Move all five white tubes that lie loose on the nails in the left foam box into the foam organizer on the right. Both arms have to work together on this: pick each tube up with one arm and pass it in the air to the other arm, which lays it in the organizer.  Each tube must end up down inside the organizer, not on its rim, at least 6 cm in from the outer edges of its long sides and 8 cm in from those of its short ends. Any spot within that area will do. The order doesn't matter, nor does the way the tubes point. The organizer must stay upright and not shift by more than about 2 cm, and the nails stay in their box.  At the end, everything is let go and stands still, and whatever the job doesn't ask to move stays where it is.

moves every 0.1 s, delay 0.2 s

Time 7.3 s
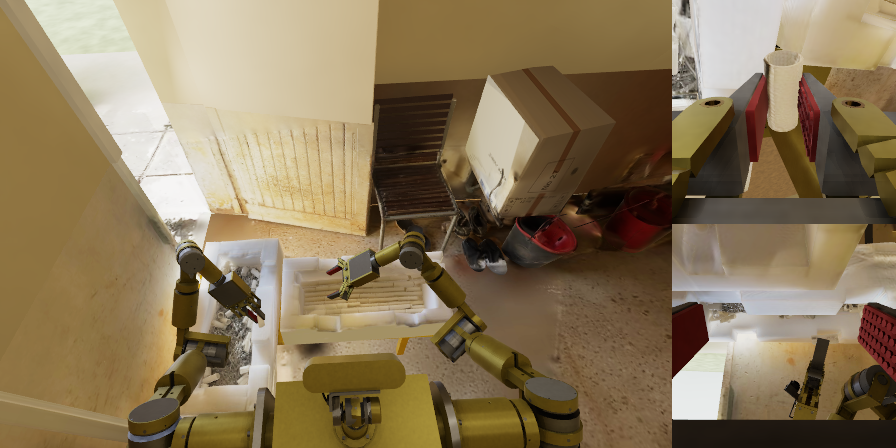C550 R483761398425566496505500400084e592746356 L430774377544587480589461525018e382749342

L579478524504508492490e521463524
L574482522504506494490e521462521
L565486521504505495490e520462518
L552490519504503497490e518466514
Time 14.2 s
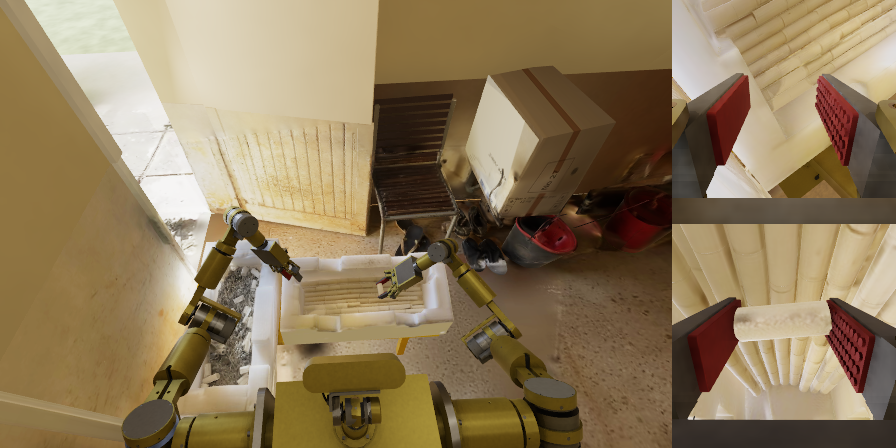C550 R533809418439580497504500400050e618750352 L451773412537593494583464459042e391726357

L448522508508514509500e492515493
L448521506506514510500e492515493
L449519503504514510500e494513493
L451517501503513509500e493513493
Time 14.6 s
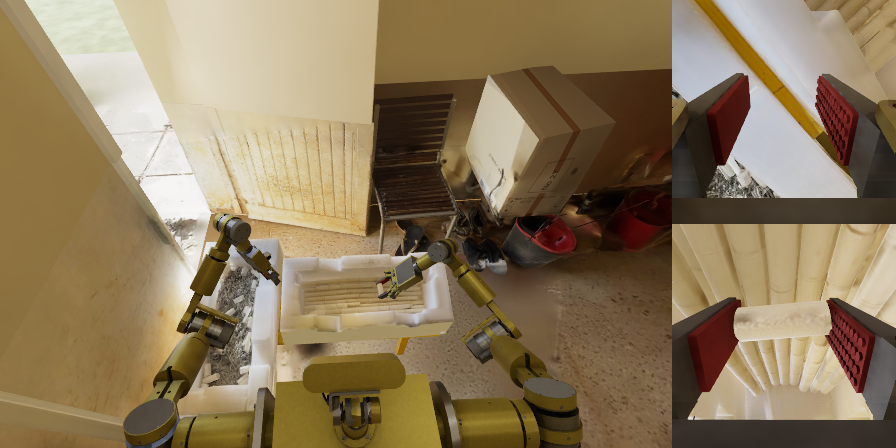C550 R533809418439580497504500400050e618750352 L429782416523597500576482437042e388732354

L454515499503511509500e493513493
L457512497502510509500e494512493
L462511495500509507500e495510494
L468509495500508506500e496508495
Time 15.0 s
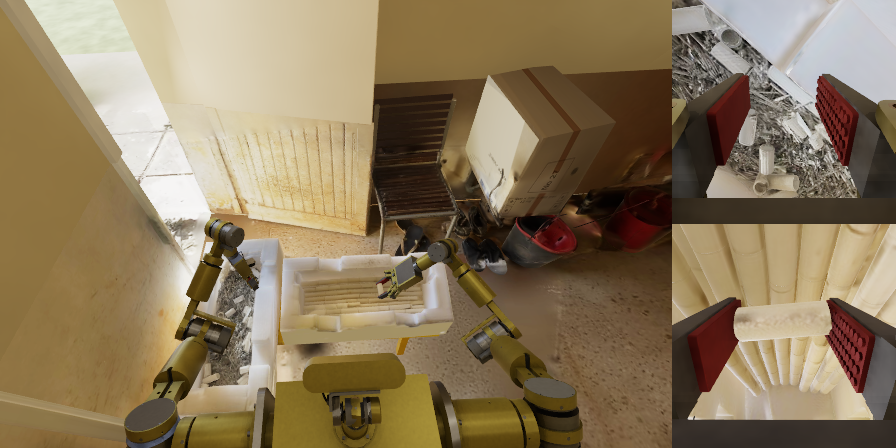C550 R533809418439580497504500400050e618750352 L406789415507600501562497422042e385738351

L475506496500506505500e496506496
L482504496499504504500e497504497
L489503498499503502500e499502498
L496501499e500502499
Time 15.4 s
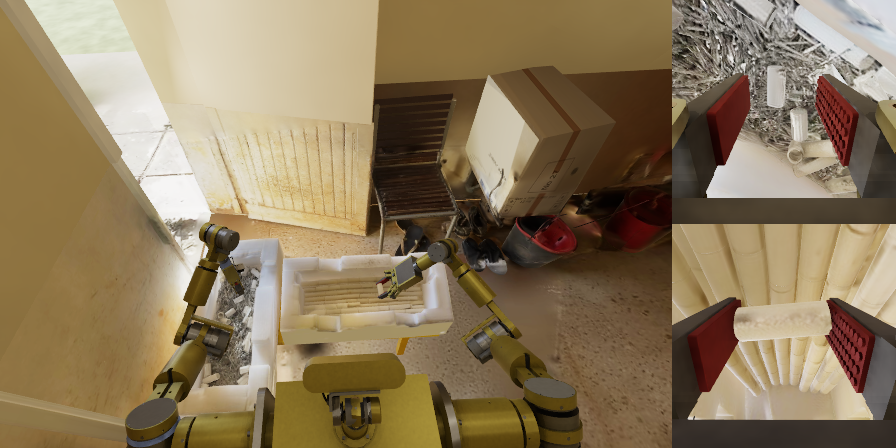C550 R533809418439580497504500400050e618750352 L396792413500600500555500416042e384740349

hold
hold
hold
hold
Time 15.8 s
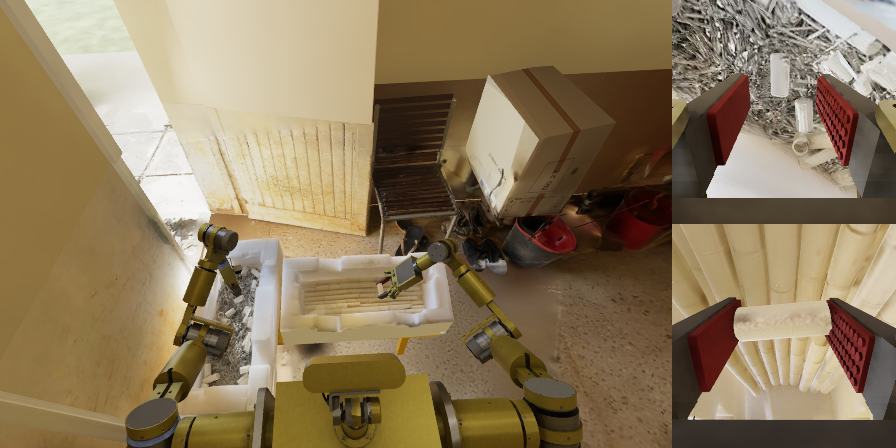C550 R533809418439580497504500400049e618750352 L393792413499600500554500416042e383741348

L498513501e501507496
L495536501500501500500e502519489
L494541498500502500500e502522487
L496522497e501512492
L499506498
hold
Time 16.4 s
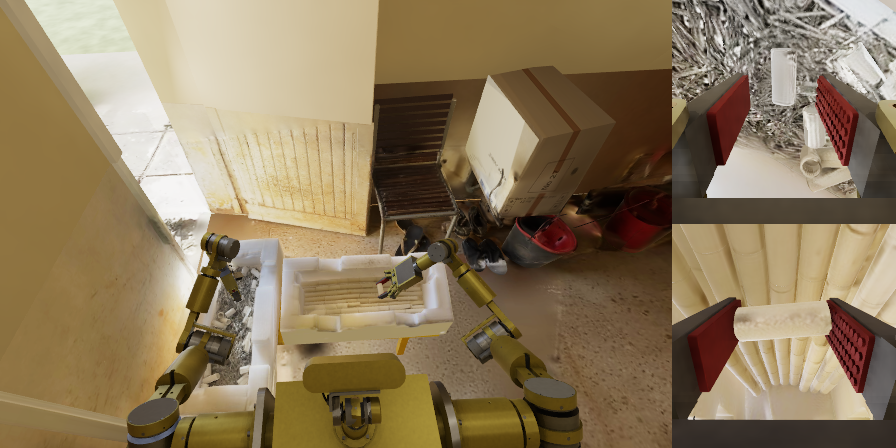C550 R533809418439580497504500400049e618750352 L391804412498600499552500415042e384746345

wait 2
R500502500 L501505502
R500504500 L502511503500498500500
R500505500 L501513501
R500506499 L500514500
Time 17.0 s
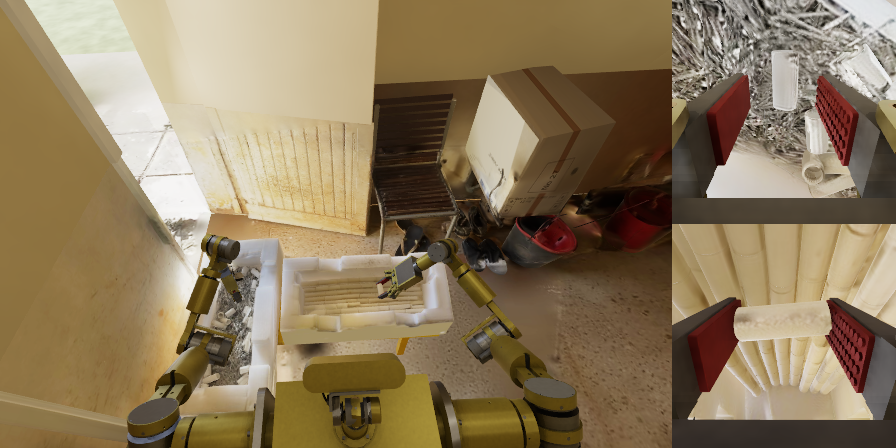C550 R533809418439580497504500400049e618750352 L391806413499600500552501415042e384747344

R500506499 L500511499
R500506500 L500507499
R500506500 L500503500500500500491
R500505500 L500501500500500500491
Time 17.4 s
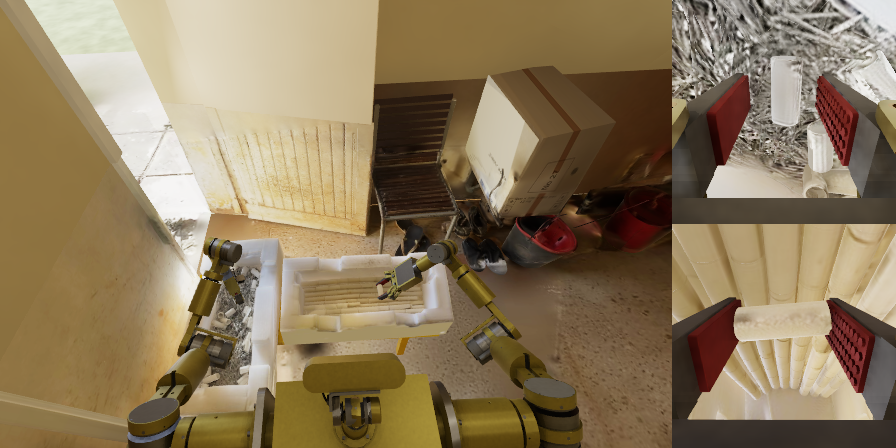C550 R533811418439579498504500400049e617750352 L392810413499600500554500416042e385749343

R500503500500501500515 L500501500500500500484
R500501500500501500515 L500502500500500500493
R500500499500500501513 L500502500500500500486
L500502500500500500492
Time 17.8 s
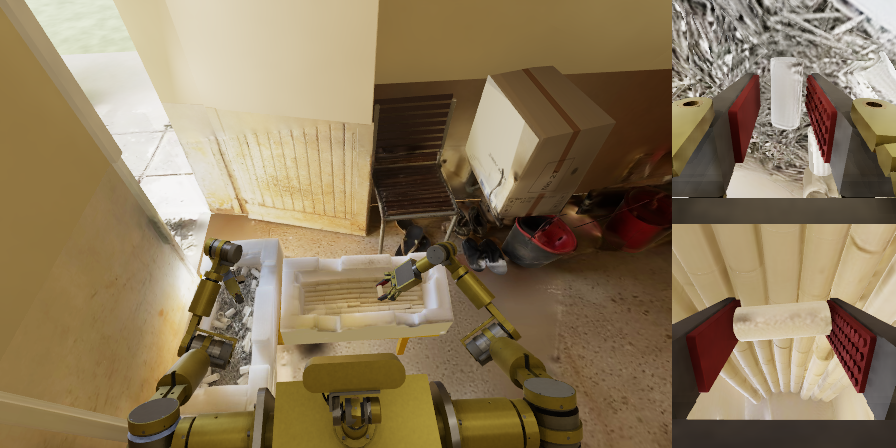C550 R533813418439579498504500400055e617751352 L392811413499600500554500416026e385749343

L500501500500500500488
L500501500500500500491
L500501500500500500491
L500500500500500500491
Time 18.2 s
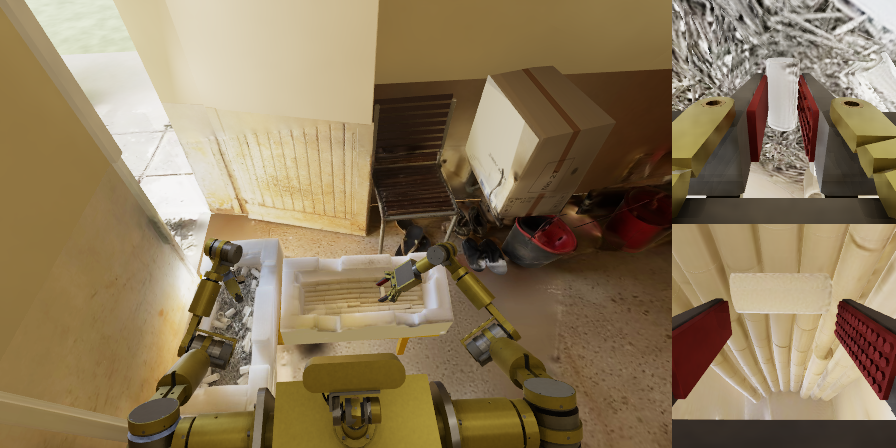C550 R532813418439579498504500400063e617751351 L392811413499600500554501416018e385749343

hold
R505486500 L500487500
R510471500 L500473499
R488464498500500502500 L508460499500497498490
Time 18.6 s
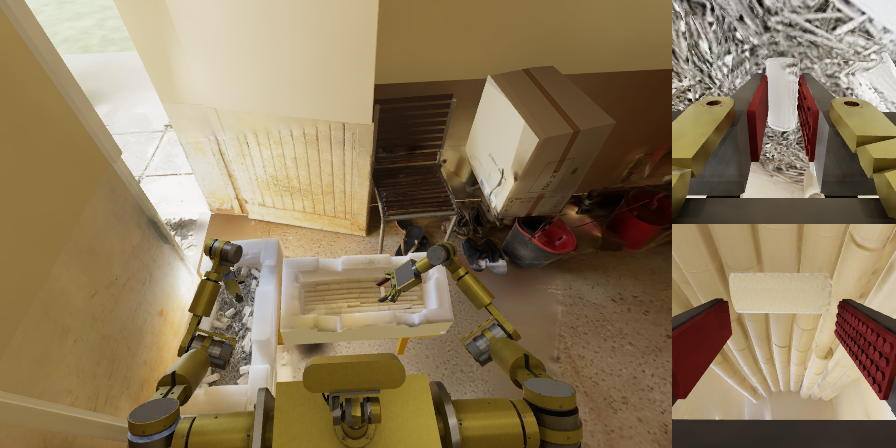C550 R532812418439579498504500400063e617751351 L391811413499600500554500416018e385749344

R464463494500500504500 L516453498498493496490
R455463492500499504520 L526454497497489494490
R456463492500499504520 L533457495496485492490
R455462492501499505516 L541463494496484491490
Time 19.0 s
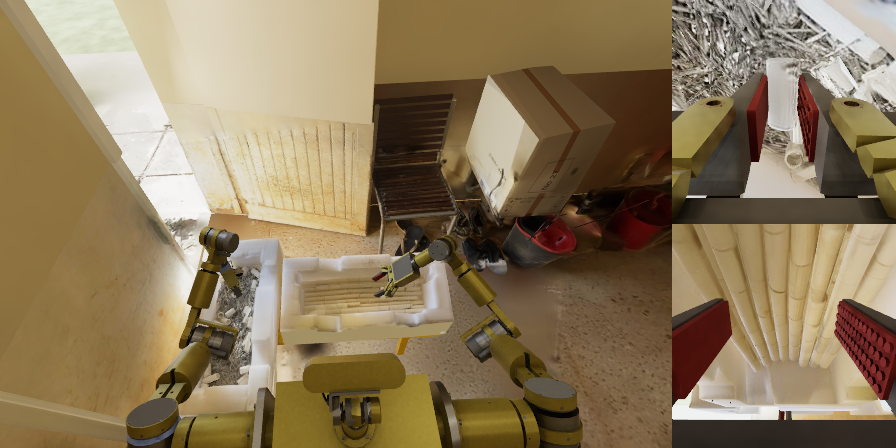C550 R525797416436577498503499400065e616749353 L396795412502600498560497420018e388743348

R455462491501500505500 L545466493496484491500
R455462491500500505500 L547467492495485491508
R455462491500499505500 L547467493495485490506
R455462492500499505500 L547467493496484490505
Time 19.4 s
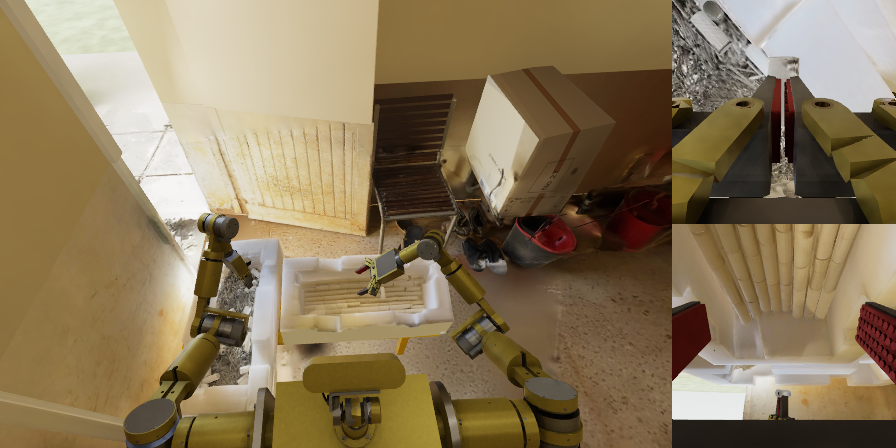C550 R507782412431572497503499400082e607747356 L413780409516599494576484438003e398735353

R455462492501500505500 L547468493496484491500e518489503
R463469493501500504500 L539473495496487493500e509491503
R470475493500499503500 L529479497497490495494
R484487496e498490505 L516488499499495497492
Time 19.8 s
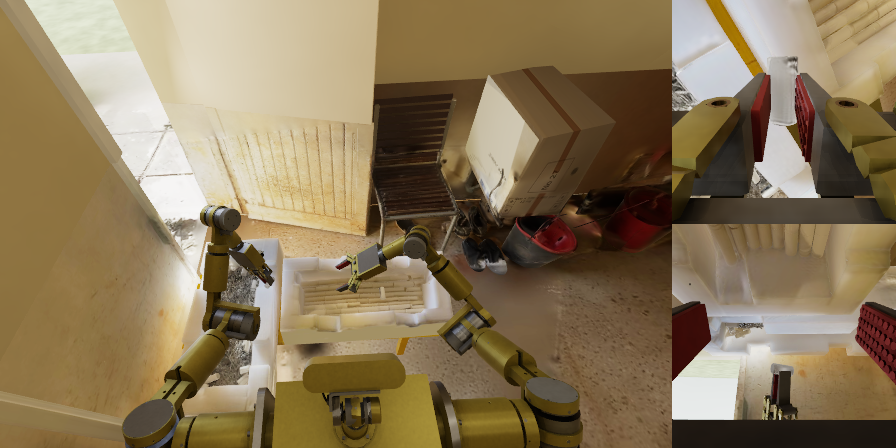C550 R487765407425566497504500400082e598742359 L434766407532594493586468461017e408730355

R495496499e505495503 L505497500500500499492
L500500500500500500492
hold
hold
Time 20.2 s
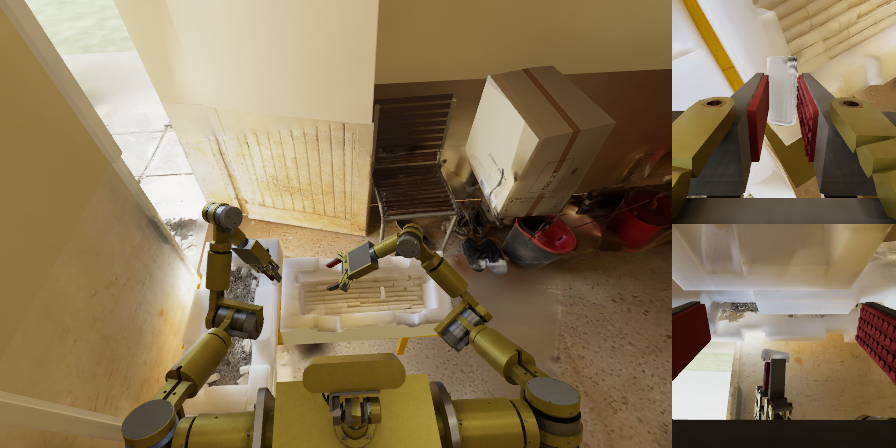C550 R482761405424565496505499400082e595739360 L439762407535593493587465465017e410728355

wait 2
L502499502e498500500
L506497509502497499490e495500501
L512494517505494499490e490500502
L518491521506492498490e485500503
L525490521506492497490e482498503
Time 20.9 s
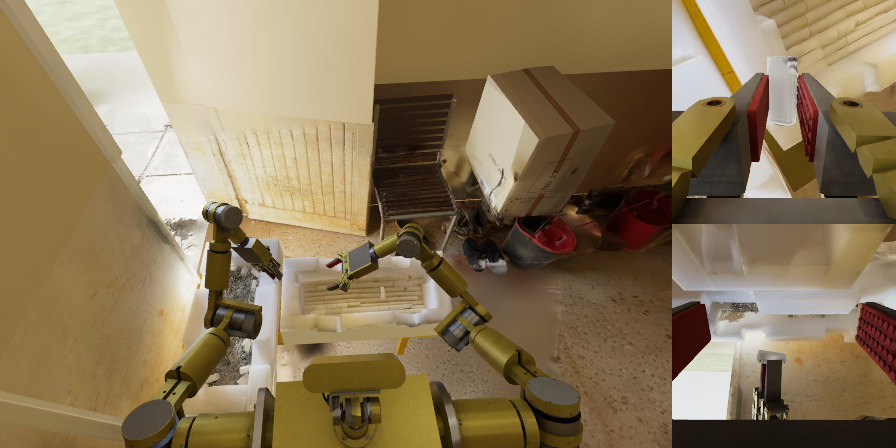C550 R482761405424565496505499400082e595739360 L440761409536593497588465467017e408728356

L532491518505491495490e479498503
L537493511503491494490e478497503
L540497502499492493490e478496503
L542501492496492493490e478495502
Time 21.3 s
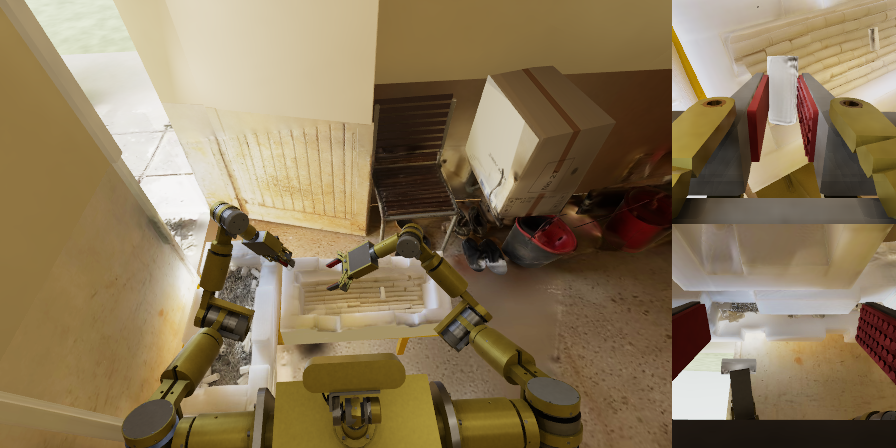C550 R482761405424565496505499400082e595739360 L453757418541591510589462476017e400727357

L540506484494492493490e478496501
L537511477491493494490e480497500
L531514474490494495490e483496500
L525513475490495496490e486497500
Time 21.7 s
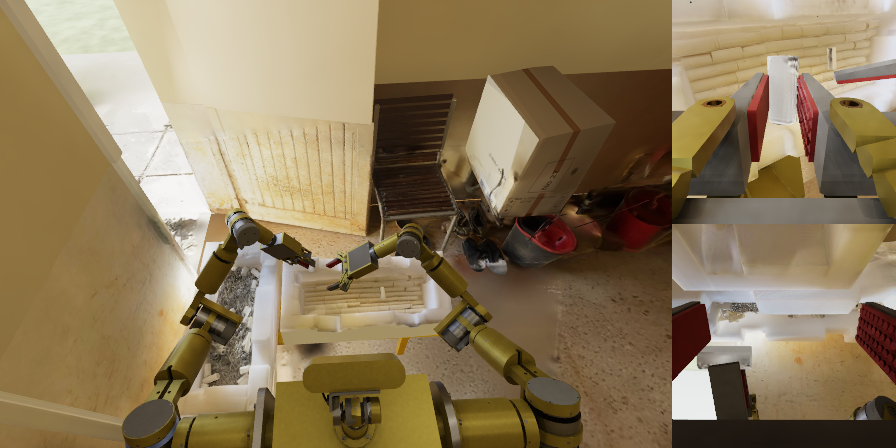C550 R482761405424565496505499400082e595739360 L471757415550586510586450490017e391726357

L517512479491496497490e490498500
L509508488495498498490e493499499
L502503496e497500500
hold
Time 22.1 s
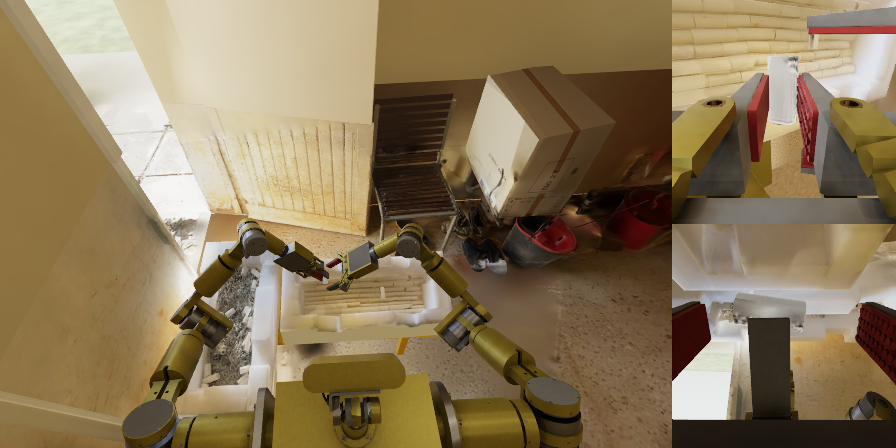C550 R482761405424565496505499400082e595739360 L481762407556583503583444503017e386724357

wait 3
L502497499e500497501
L504490497e500491503
L504489497e500490503
L502494499e500495502
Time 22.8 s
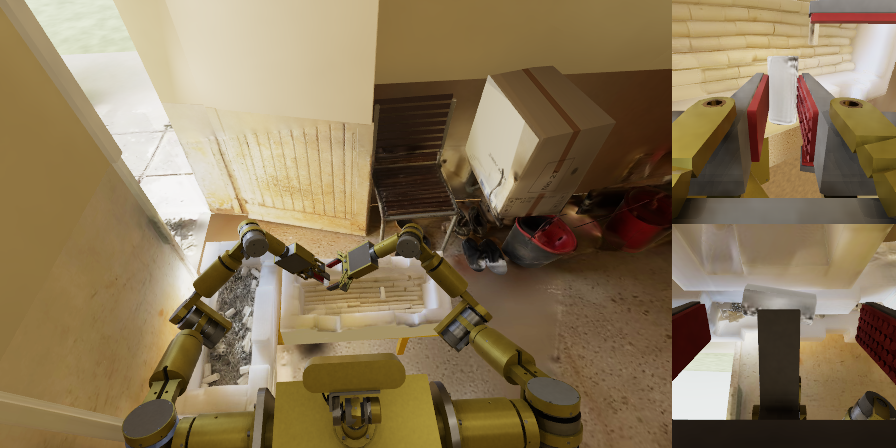C550 R482761405424565496505499400082e595739360 L482762405556583502583444504017e385724357

hold
hold
hold
hold
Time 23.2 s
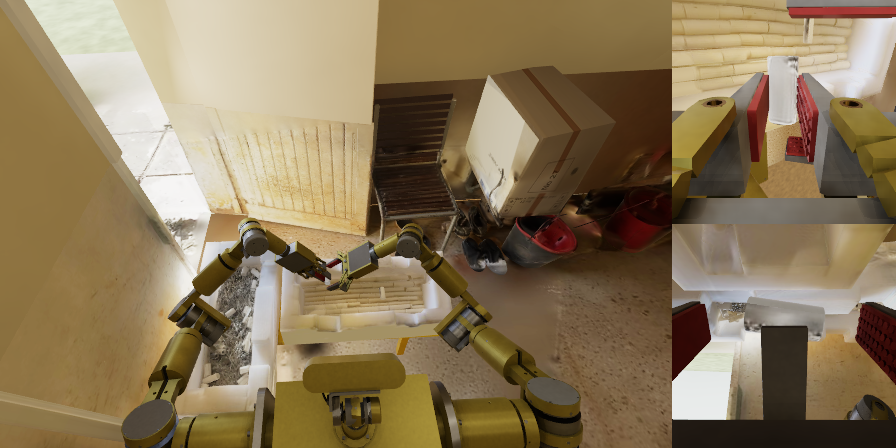C550 R482761405424565496505499400082e595739360 L483759405556583502583444504017e386722357

R500500500500500500460
R500500500500500500460
R500500500500500500460
R500500500500500500476
R500500500500500500488
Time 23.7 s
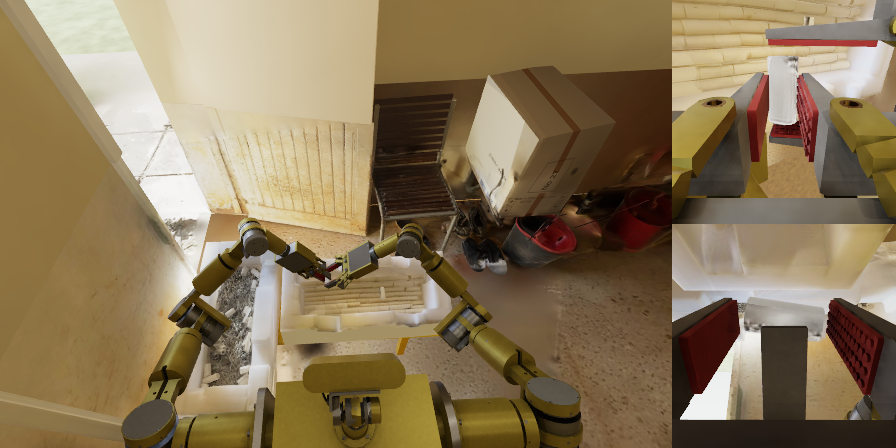C550 R482761405424565496505499400048e595739360 L483759405556583502583444504017e386722357

R500500500500500500488
R500500500500500500488
L500499500500500500524
L500500500500500500524
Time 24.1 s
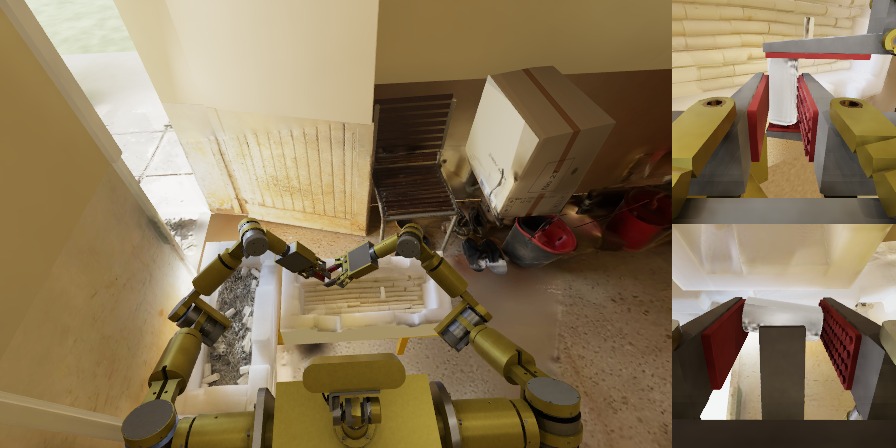C550 R482761405424565496505499400043e595739360 L483760405556583502583444504017e385722357

L500500500500500500521
L500500500500500500506
hold
hold
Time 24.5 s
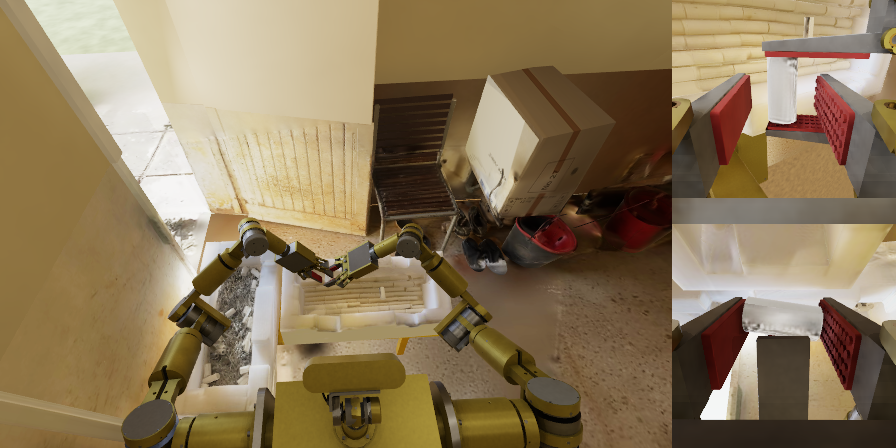C550 R482761405424565496505499400043e595739360 L483759405556583502583444504040e385722357

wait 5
R511514506500501499490e506505498
R538549519501501495490e519513493
R571587527501501490490e532519488
R592605523499501487490e539521485
R591597512498500487490e535518484
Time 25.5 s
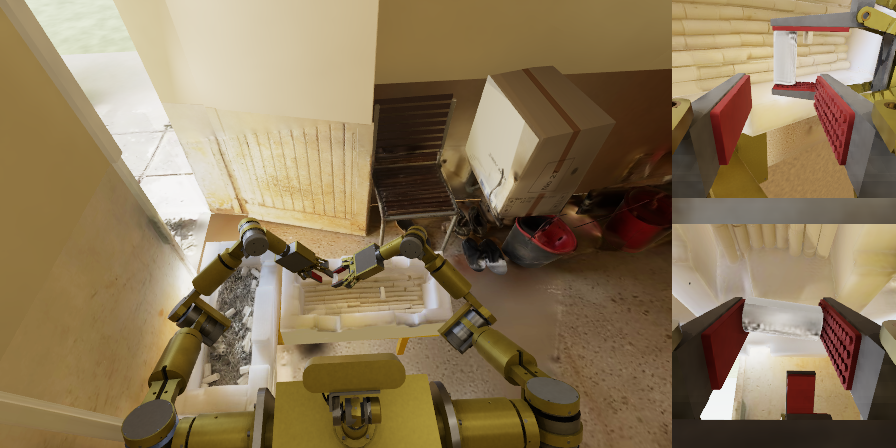C550 R493775411428569498505501400043e600742359 L483759405556583502583444504040e385722357

R563564504498500491490e524511489
R526526500499501497490e511505495
R505505500
hold
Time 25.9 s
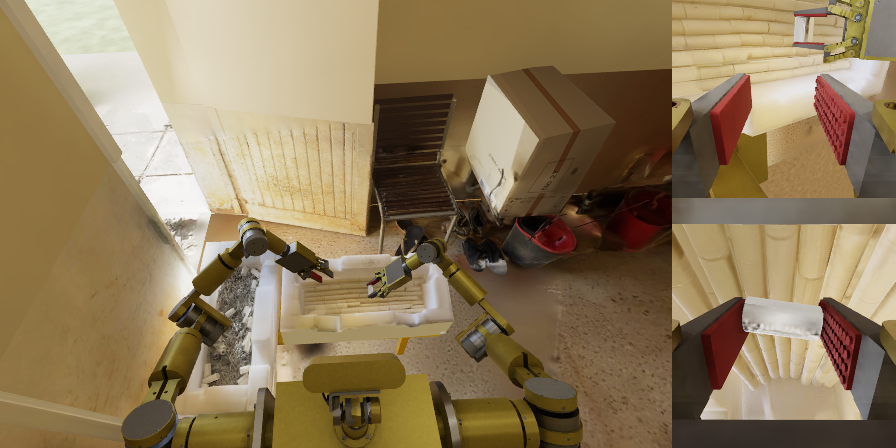C550 R523808418439579497504500400043e613749354 L483759405556583502583444504040e385722357

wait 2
L496502503501500501500e500502499
L486506512505501502500e499509497
L473512522510502504500e498517494
L458518530513502507500e497525491
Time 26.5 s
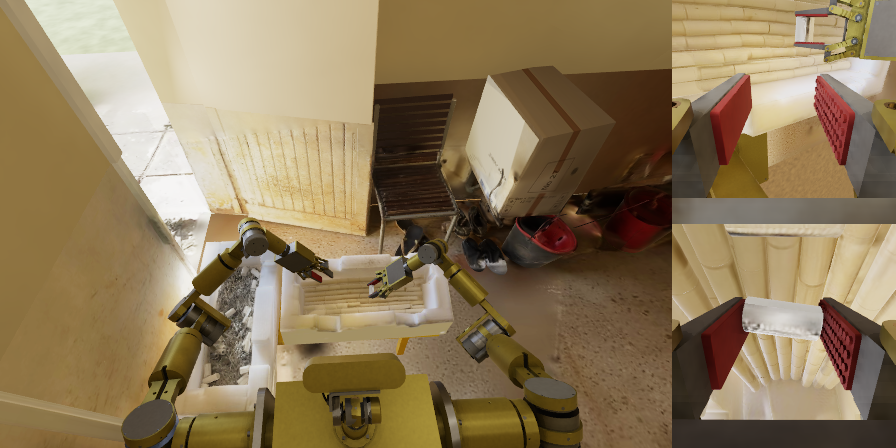C550 R524808418439579498504500400043e613749354 L482760406555583503583445502040e385723357

L445523535514501509500e497530488
L432528535513500511500e497534485
L420532530511499514500e497535482
L413533522509497515500e498534481
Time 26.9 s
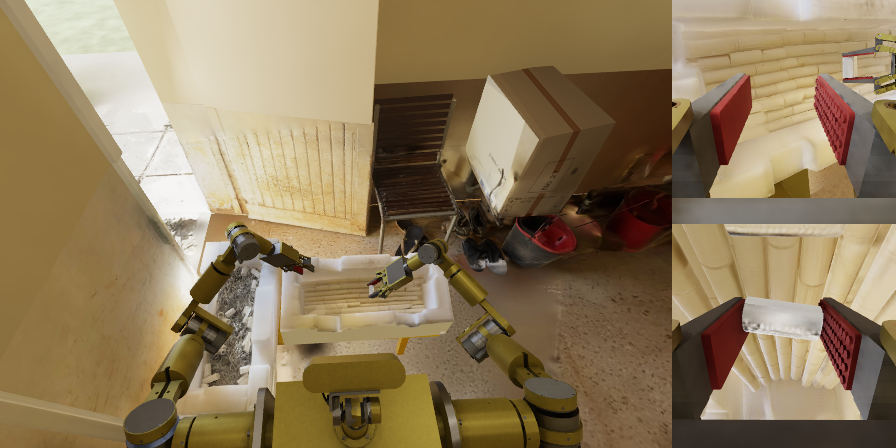C550 R524808418439579498504500400043e613749354 L461768418545588518590457490040e384733353

L411533511506495516500e498533479
L414532501502495515500e498529480
L425527493500495513500e498523482
L443521490499496510500e499518486
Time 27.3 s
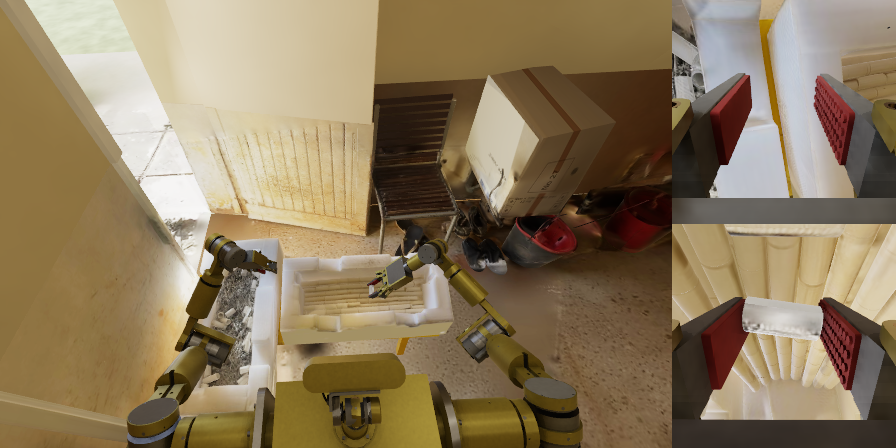C550 R524808418439579498504500400042e613749354 L423781425521593530598481490040e384747345

L467513492499498506500e500510491
L488505496e500504497
L498501499
hold
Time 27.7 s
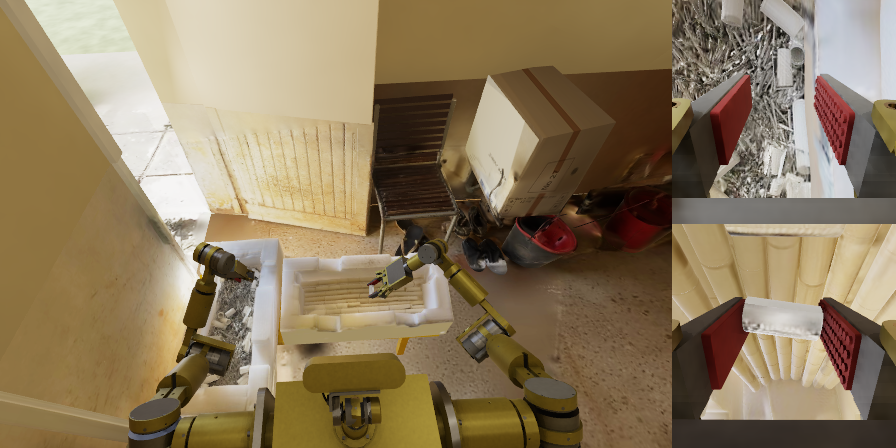C550 R524808418439579498504500400042e613749354 L403788421508595529600493495040e383753340

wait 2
L499513504500498500500e501504497
L498538510499495500500e503512490
L497545508498495501500e503514489
L498524502e501507494
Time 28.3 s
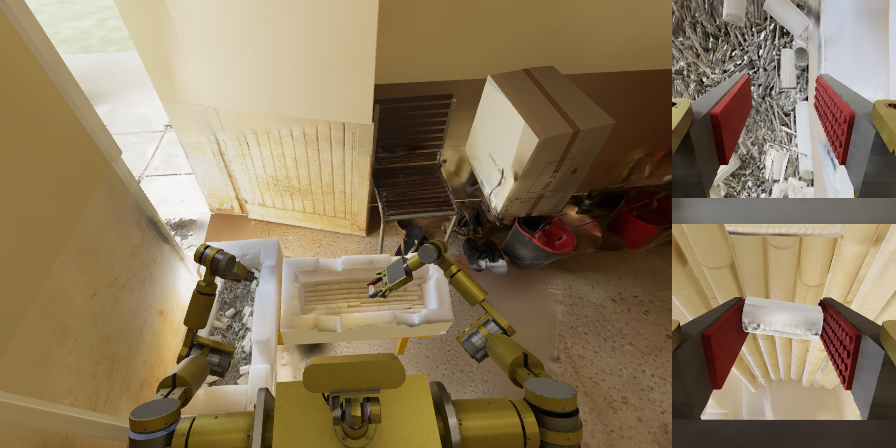C550 R524808418439579498504500400042e613749354 L402795423507595529600493498040e384755338

L500505500
hold
hold
hold
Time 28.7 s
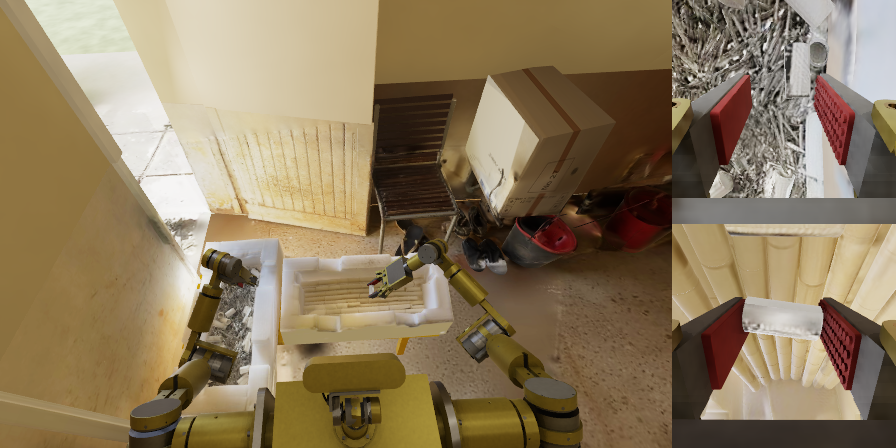C550 R524808418439579498504500400042e613749354 L401802423506596527600494501040e384757336

L500501500
L500502501
L501502501
L501502501499500500500
L501502502
L501501502499500500500
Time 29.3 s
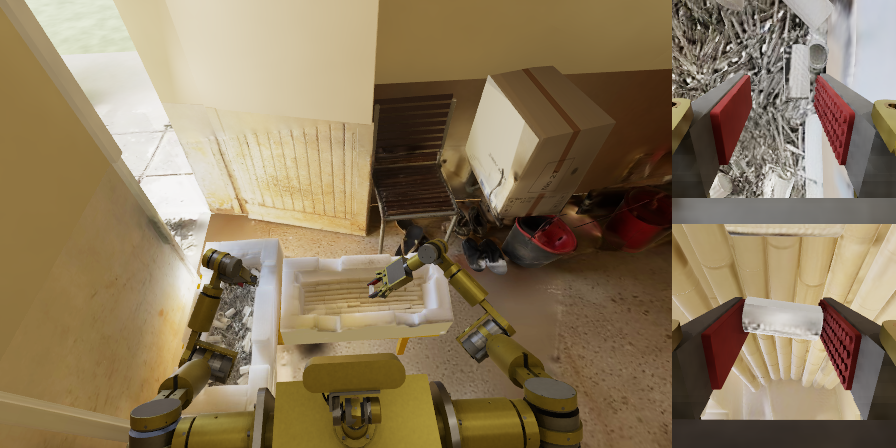C550 R524808418439579498504500400042e613749354 L401802424505596527600494501040e384757337

L501502501
L501501502
L501501502499500500500
L501502501
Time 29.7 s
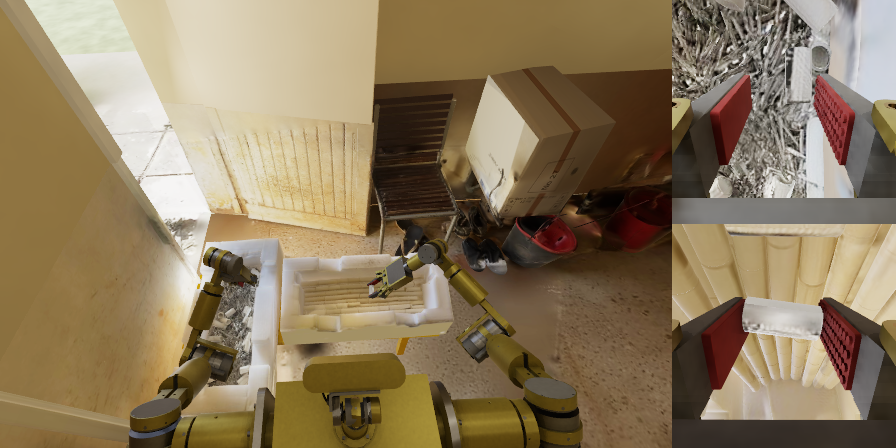C550 R524808418439579498504500400042e613749354 L401803424505596526600494501040e385756338

L501502501499500500500
L501502501
L501501502
L501501501499500500500
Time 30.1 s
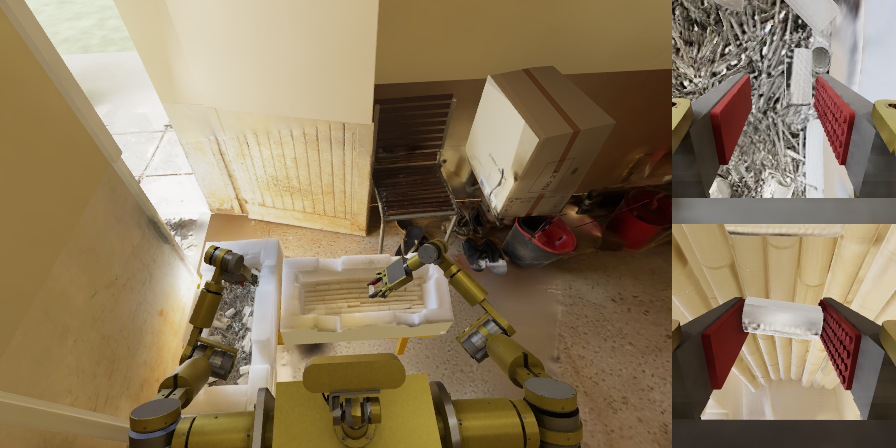C550 R524808418439579498504500400042e613749354 L401804425505597525600494502040e385756338

L501502501
L500502501499500500500
L500502501
L500502501499500500500
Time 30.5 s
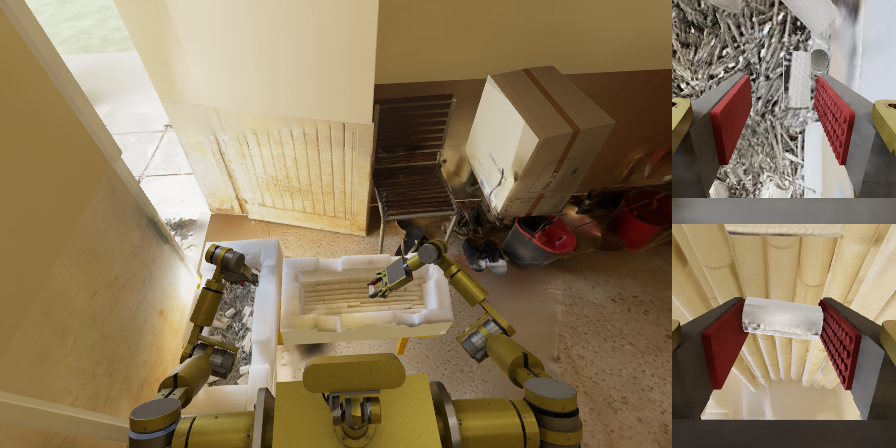C550 R524808418439579498504500400042e613749354 L402804425505597524600494502040e386755339

L501503500
L501502501499500500500
L500502501
L500502501499500500500
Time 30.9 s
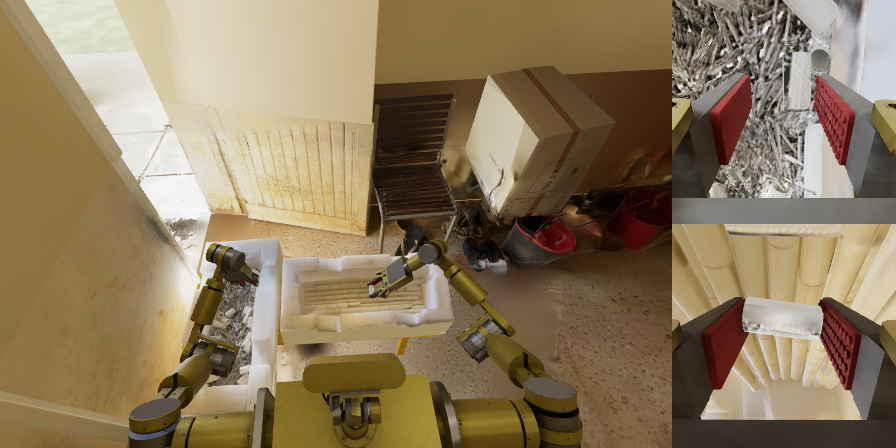C550 R524808418439579498504500400042e613749354 L402805426505597522600494502040e386754340

L501502501
L501502501
L500502500
L500502500499500500500
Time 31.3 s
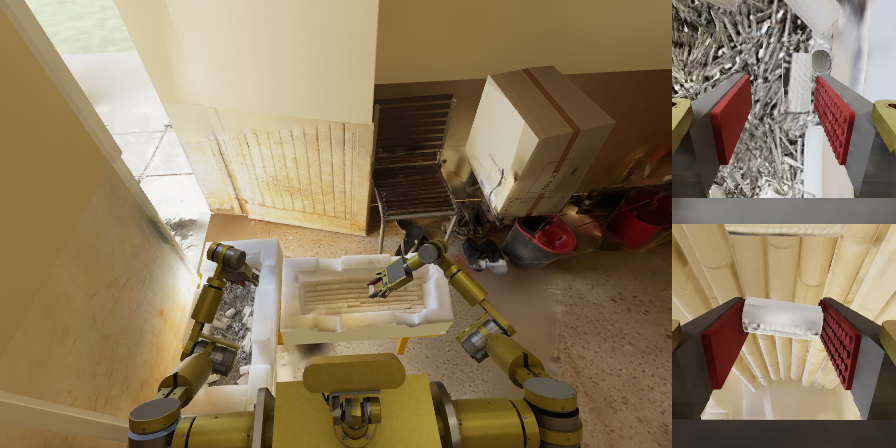C550 R524808418439579498504500400042e613749354 L402806426505598521600494503040e386753341

L500503500
L500502501
L500502500
L500503500
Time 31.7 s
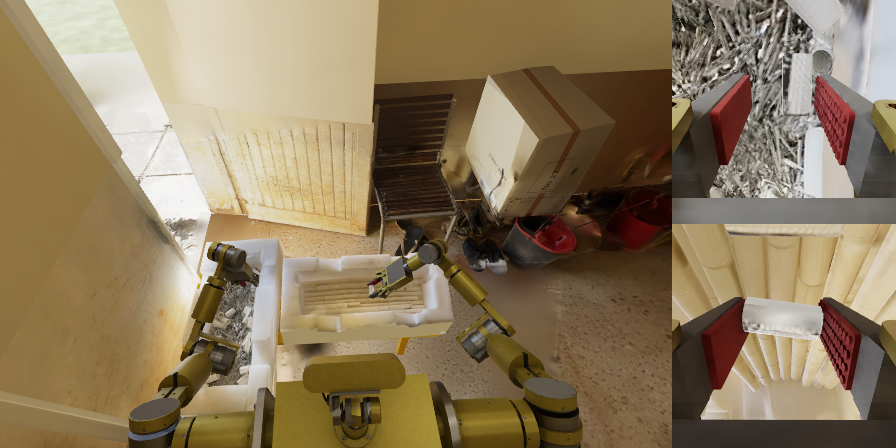C550 R524808418439579498504500400042e613749354 L402807426505598521600494503040e386753341

L501503501
L501502501
L500502500
L500502500
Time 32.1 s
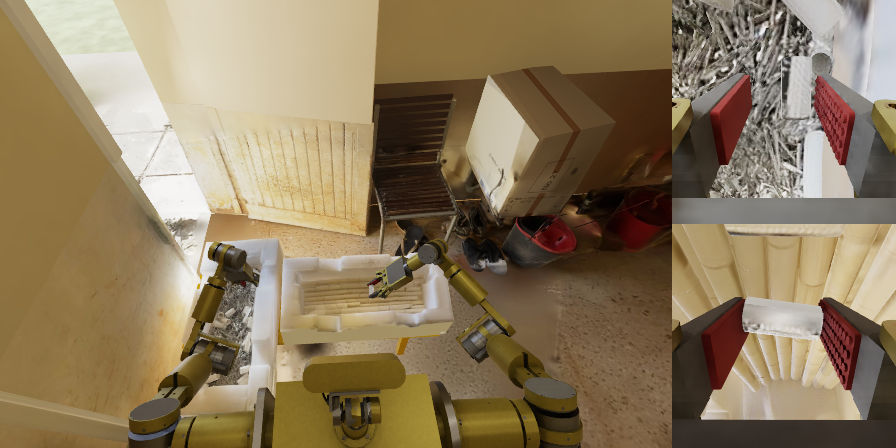C550 R524808418439579498504500400042e613749354 L402807427505598521600494503040e386753341

L500502500
L500502501
L500503501
L500503500
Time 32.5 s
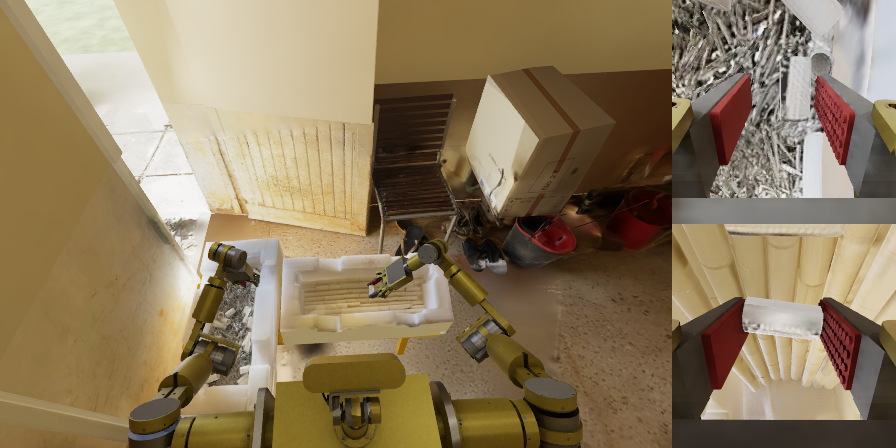C550 R524808418439579498504500400042e613749354 L402808427506598521600494503040e386753341

L500503500
L500503500
L500502500
L500502501
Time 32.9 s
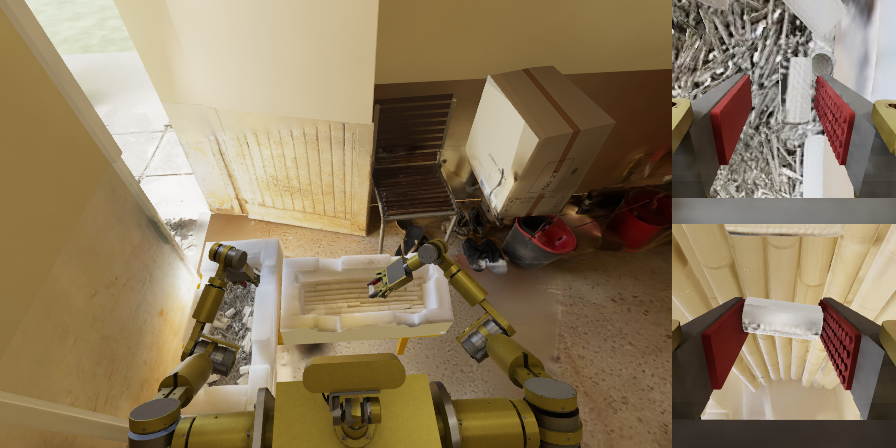C550 R524808418439579498504500400042e613749354 L403809427506598521600494502040e386753341

L501502501
L501502500
L500502500
hold
